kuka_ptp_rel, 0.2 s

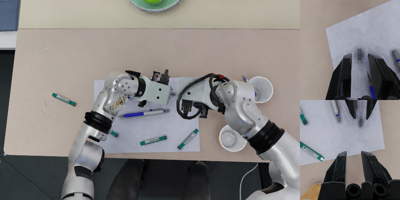R joints -75 -63 56 -5 30 46 63, 304 -99 99, 8 41 -91, 99 -14 2, 19. L joints -59 19 -28 37 13 -2 -73, 333 -28 30, 2 -70 -71, -94 23 -26, 21. Camera 164 -25 864, 18 5 -98, 3 -100 -5

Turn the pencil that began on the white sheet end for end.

R: PTP_REL {A1 5.27, A2 0.98, A3 -3.12, A4 -1.02, A5 5.24, A6 2.05, A7 -4.22}
R: GRIP(20.1)
L: PTP_REL {A1 2.67, A2 4.47, A3 -1.02, A4 -16.04, A5 2.50, A6 16.02, A7 -4.41}
L: GRIP(29.7)
